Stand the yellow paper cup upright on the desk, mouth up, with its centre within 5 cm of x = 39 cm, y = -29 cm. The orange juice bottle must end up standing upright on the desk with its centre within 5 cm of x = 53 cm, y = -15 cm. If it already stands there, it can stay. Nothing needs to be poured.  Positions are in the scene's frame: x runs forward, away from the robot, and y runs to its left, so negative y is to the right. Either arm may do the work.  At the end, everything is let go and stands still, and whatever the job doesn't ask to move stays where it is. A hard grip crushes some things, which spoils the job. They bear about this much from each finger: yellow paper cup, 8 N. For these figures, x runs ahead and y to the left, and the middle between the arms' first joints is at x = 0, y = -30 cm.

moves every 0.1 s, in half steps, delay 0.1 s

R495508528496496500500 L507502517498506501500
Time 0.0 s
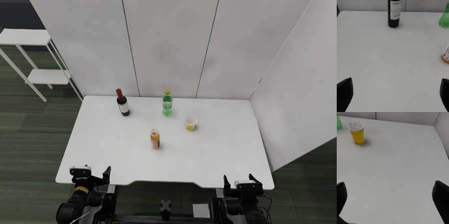C557 R582705305501548588600492504099 L430710314506556583600496495099

R488516557491494500500 L513502532494510501500
R481520579488492500500 L521502546494514501500
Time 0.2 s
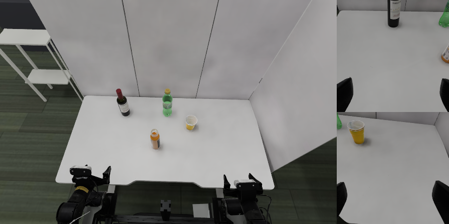C557 R581706307500550587600492504099 L430710315507557582600496494099

R479518587491490500500 L524500553494516501500
R476514586491490500500 L526500552495518503500
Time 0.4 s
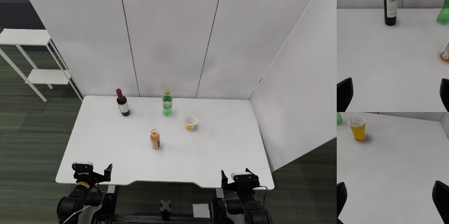C557 R580708313498554584600493507099 L431710318509559580600497491099

R475512587491490500500 L532498551494518501500
R473512588491490500500 L535496551494520501500
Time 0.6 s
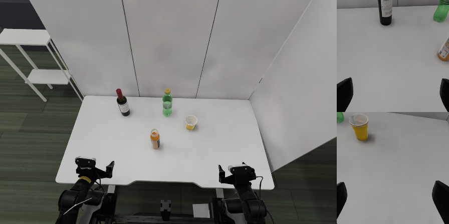C557 R578710320496557582599493510099 L433711322512562578599498486099

R473512588491490500500 L538492552496520500500
R470512587491492500500 L542486552498520501500
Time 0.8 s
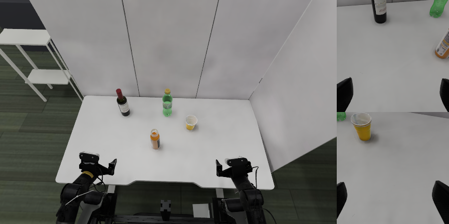C557 R576711327493560580599494514099 L435712325515565575598498481099

R473508588493494499500 L545484553498520501500
R471500589496494500500 L546486550498518501500
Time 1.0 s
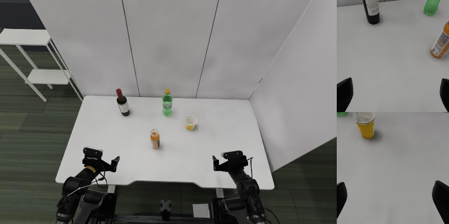C557 R573714333491564576599495516099 L439711329520567572597498475099

R468498591496492500500 L545486548498516501500
R466500592493492499500 L547486547498516501500
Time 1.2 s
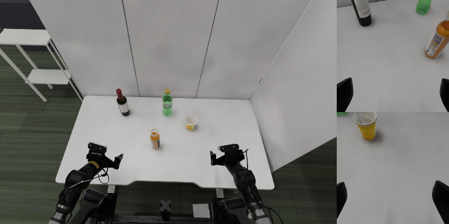C557 R571716339490567574598496518099 L442711332523568569595499470099

R465502590493492499500 L548486547498516501500
R461504587493492499500 L551488543496518502500
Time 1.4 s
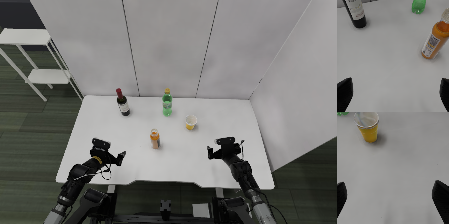C557 R569717346489570571598496520099 L445711336525570567594499466099

R459506587493492499500 L554490541496518502500
R459508587494494501500 L555490538496518502500
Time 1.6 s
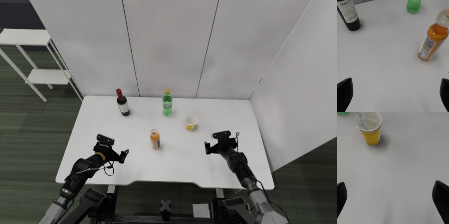C557 R566718353488573568597496522099 L449710339527572564592499461099

R458510585492494502500 L558492535498518501500
R455512584492494502500 L559494534498518501500
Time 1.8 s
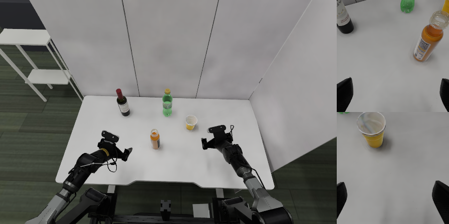C557 R563720359487575564597496524099 L453710341530574561590499457099

R453514581491494500500 L559496534498518501500
R453520576490494499500 L560496531499518503500
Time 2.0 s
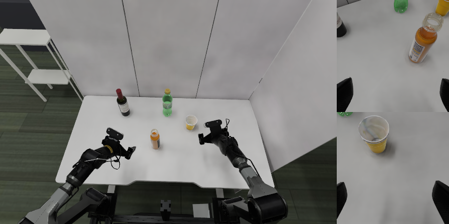C557 R559722366485577562597498526099 L457711343532575558588500453099

R454524573490494499500 L563498527498518501500
R457528567490494499500 L559498525498516501500
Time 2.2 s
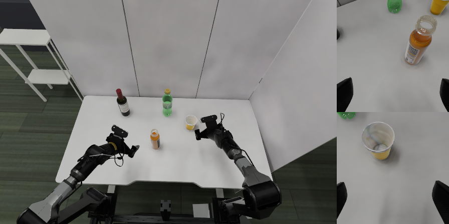C557 R555724372485579559596498528099 L462711345533576555586500448099

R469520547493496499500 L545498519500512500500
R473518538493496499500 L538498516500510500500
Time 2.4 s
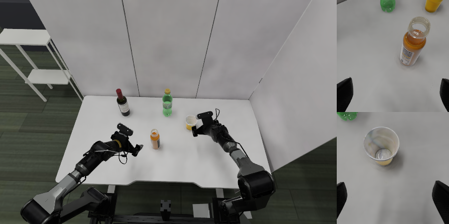C557 R552726377484581557596498529099 L466712347534578552583500445099

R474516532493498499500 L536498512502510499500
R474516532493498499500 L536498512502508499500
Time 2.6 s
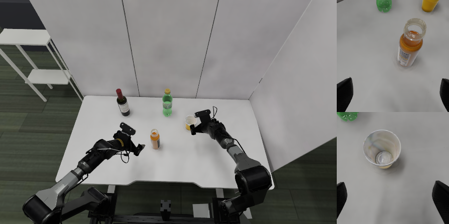C557 R550728380484582555595498530099 L468713348535579551582500443099

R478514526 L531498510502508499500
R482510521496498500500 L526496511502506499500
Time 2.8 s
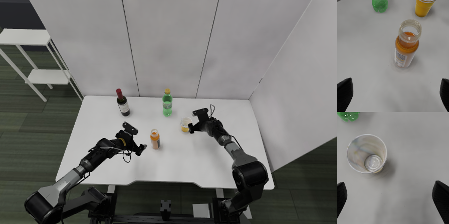C557 R548730382484583553595498531099 L470713348536579549581500441099

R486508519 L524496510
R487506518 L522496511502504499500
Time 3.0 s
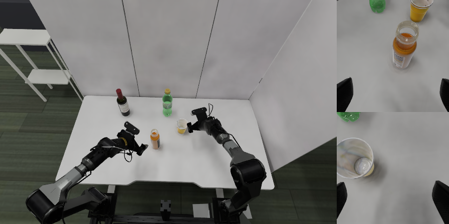C557 R547731384484584553595499531099 L471714348536580548580500440099

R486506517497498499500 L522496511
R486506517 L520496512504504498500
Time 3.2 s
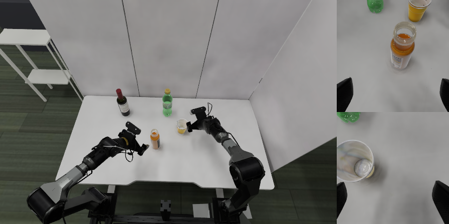C557 R546731385484584552595499532099 L473714348536580548579500439099

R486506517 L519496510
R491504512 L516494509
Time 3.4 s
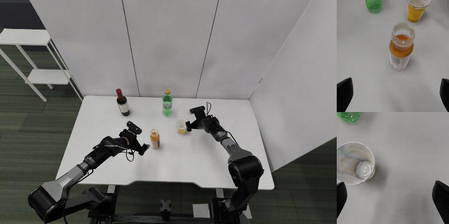C557 R546732386484584551595499532099 L473714349536580547579500438099

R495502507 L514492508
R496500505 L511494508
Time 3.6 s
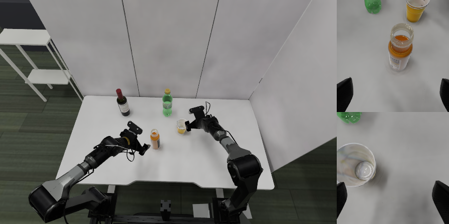C557 R545733387484584551595499532099 L474714349537580547578500438099

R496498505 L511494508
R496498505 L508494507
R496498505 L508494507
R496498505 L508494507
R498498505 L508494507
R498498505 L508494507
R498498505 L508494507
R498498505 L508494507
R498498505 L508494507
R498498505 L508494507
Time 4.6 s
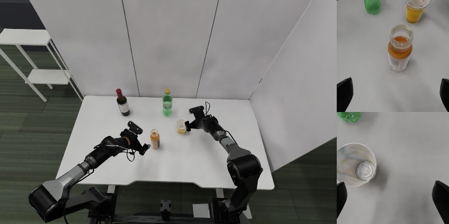C557 R545733387483584551595499532099 L474714349537580547578501438099

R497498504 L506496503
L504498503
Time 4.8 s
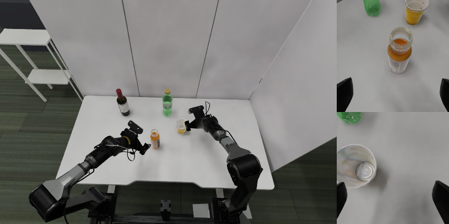C557 R545733387483584551595499532099 L475714350538579548578501438099

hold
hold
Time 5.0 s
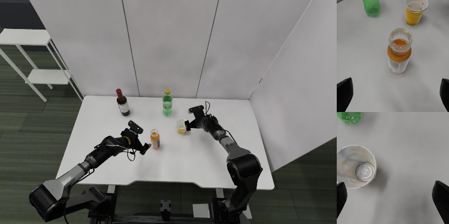C557 R545732387483584551595499532099 L475714350538579548578501438099

R480510502498496501500 L514516513500502500500
R462520501498492501500 L528532526
R448530501498488501500 L541548537500504500500
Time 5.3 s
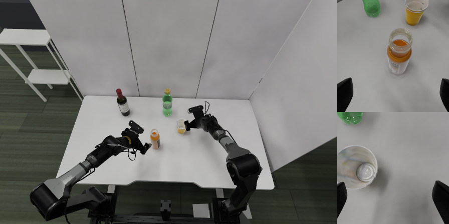C557 R543733387483585550594499533099 L476715351538579548578501438099

R440532503500486500500 L547554540
R449524507504488503500 L541544532
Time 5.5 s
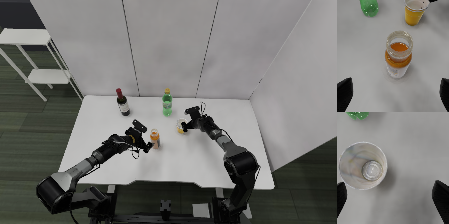C557 R539737387482586548593499537099 L480720354538580547578500437099

R450522514505490502500 L540544535
R450526516505490502500 L542548539502502499500
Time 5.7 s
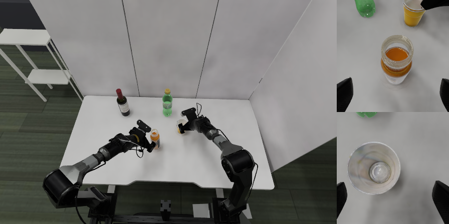C557 R535739387480586547592499540099 L483724357538580546577500436099

R462516514505492502500 L531536528
R470518516505496502500 L527532524
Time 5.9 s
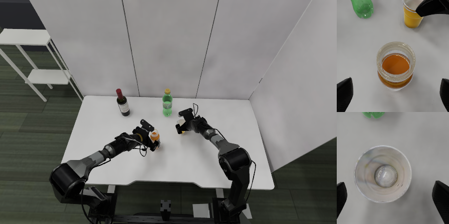C557 R531742387479586546591499542099 L486729360538580546577501436099

R473518522 L525532525
R477518524 L524530523
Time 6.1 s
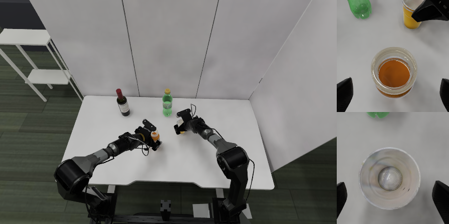C557 R529744388478586546590500543099 L488731362538580546577501436099

R483518523 L520526519
R490510519505500502490 L512516514501500497469
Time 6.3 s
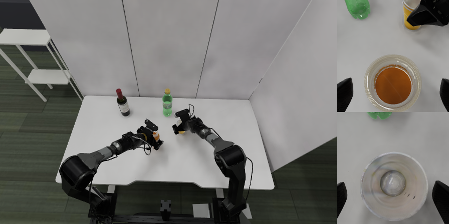C557 R527746389478586546590500543099 L490734363538580546577501436099

R495502516505500502490 L509508509501500497469
R496496514505498502477 L505502504502500499460
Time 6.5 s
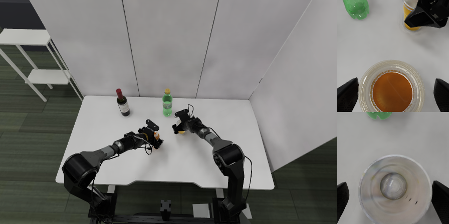C557 R527748390478586546591500542092 L491736364538580546576501436078

R497494511505498502481 L501500502500500500473
R498494508505498502491 L501498502500500500486
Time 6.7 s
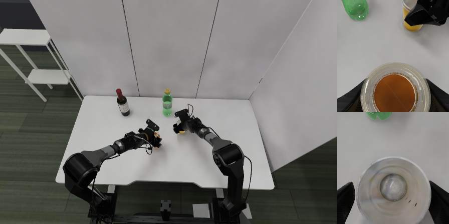C557 R526748390478586546591500542077 L491736365539580547576500436055

R498494508 L500500500500500500491
R499494507 L500500500500500500491
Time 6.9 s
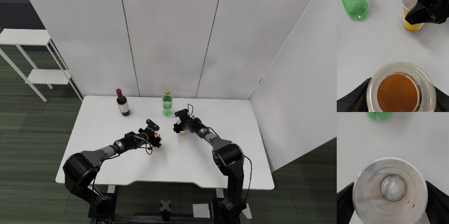C557 R526748391478586546591500542073 L491736365539579547577500436053

R499496507 L500500500500500500491
R499480507 L500478500
R499464507 L500458500
